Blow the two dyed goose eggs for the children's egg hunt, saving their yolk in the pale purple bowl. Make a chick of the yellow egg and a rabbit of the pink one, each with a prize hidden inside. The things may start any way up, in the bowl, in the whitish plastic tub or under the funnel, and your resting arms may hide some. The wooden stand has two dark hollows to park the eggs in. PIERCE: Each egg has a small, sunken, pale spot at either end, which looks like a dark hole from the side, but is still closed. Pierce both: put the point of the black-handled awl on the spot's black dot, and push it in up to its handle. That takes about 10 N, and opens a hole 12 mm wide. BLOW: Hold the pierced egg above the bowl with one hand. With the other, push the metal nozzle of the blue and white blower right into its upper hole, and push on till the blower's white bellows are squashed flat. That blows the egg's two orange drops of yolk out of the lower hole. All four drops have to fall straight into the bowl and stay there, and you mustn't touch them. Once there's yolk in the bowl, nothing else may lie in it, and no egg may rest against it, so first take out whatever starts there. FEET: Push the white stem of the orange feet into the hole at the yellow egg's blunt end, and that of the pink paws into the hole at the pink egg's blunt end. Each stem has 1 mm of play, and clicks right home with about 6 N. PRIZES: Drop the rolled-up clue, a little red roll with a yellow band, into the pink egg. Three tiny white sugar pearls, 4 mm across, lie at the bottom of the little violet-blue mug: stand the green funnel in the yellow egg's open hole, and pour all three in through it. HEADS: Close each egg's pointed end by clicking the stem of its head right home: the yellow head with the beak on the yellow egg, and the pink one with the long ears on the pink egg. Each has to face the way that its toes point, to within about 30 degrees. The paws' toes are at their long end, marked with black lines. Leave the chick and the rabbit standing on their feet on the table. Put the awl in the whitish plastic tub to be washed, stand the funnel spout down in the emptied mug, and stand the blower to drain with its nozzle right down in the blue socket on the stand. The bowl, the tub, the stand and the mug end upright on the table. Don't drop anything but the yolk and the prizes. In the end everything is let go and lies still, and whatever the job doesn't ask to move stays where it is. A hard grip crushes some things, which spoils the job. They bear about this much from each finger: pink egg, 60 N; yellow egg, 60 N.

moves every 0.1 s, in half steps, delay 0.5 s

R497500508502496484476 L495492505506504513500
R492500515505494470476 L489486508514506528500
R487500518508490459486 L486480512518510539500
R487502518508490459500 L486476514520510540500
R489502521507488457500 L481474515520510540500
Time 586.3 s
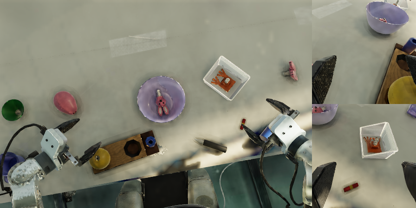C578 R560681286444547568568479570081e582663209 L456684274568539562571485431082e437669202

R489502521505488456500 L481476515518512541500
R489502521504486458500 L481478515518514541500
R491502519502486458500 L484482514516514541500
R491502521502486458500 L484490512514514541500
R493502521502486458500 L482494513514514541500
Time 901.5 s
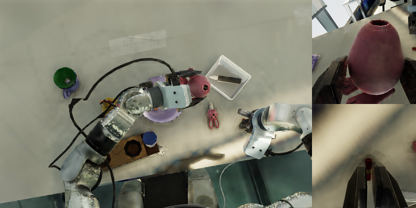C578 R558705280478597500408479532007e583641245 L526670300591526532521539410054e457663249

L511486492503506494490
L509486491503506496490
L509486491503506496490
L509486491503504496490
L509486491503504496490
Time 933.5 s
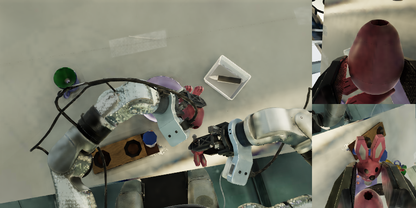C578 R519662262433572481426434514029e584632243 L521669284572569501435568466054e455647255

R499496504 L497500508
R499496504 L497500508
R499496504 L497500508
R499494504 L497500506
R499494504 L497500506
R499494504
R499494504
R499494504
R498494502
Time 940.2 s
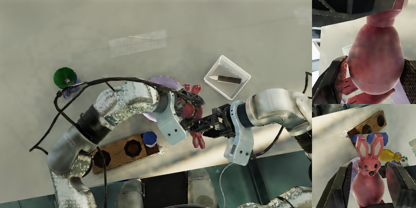C578 R522661270434572481425435514040e582636248 L520669285571570502435567465054e454646255

R550516568515536494500 L476446512476476472490
R552522573517538493500 L476448512476480472490
R540516557513528496500 L483464507483486479490
R540516557513528496500 L478470509481486481490
R543518563515530496500 L474468510479484479490
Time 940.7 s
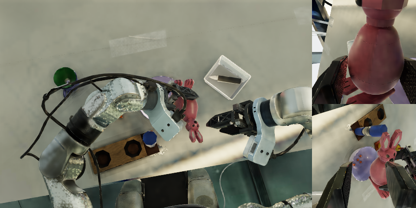C578 R531656275432573492427435520040e584632244 L516662287579562506449570450054e451646253

R539518552513526496500 L478472509483486481490
R540516557514528498500 L470480512482482483490
R543518561514532498500 L464484511480480483490
R538516554512528498500 L468488509484482485490
R524508530509516497500 L467490507485480481490
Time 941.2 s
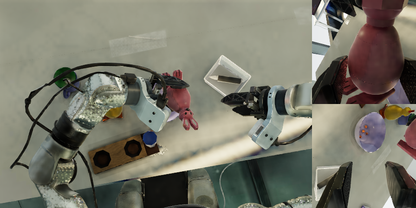C578 R540660288435575515431434530040e584633243 L511653289587549509469568434054e446646250

R512502512504506499500 L456494509483476479490
R507500505 L444496512479472477490
R506498503 L444492512480472475490
R504498503 L442492509480472473490
R504498503 L440492507480472473490
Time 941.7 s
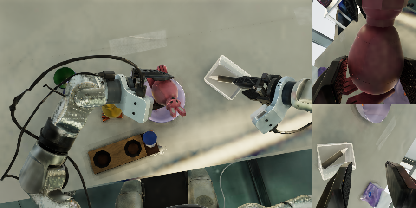C578 R546664299440573532437432536040e584634243 L504650291590540516487562422054e442647246

R504498503 L435492502482472475490
R504498503 L432490498481470477490e475510450
R504498503 L426490493483468479490e476504444
R502498502 L422488492483468479490
R502498502 L419490490485468479490
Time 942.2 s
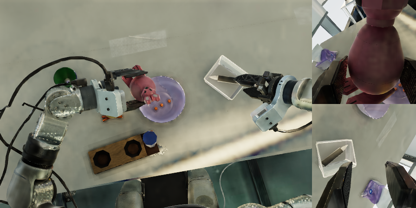C578 R547664299440573533437431537040e584635243 L491651294591527531516547413054e435649237

L419492490487468478490
L421504486489468480490
R502498500 L425512485491470482490
R502498500 L453508489496482487490
L459518488499486492490
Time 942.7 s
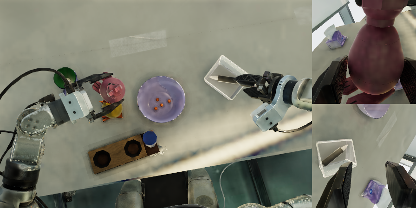C578 R547664299440573533437431537040e584635243 L474651293584520550544528415054e430650225

R504498501 L454536485499484494490
R504498501 L450550480495482495490
R504498501 L452548481497482495490
L452550481498482498490
L450558480496482497490
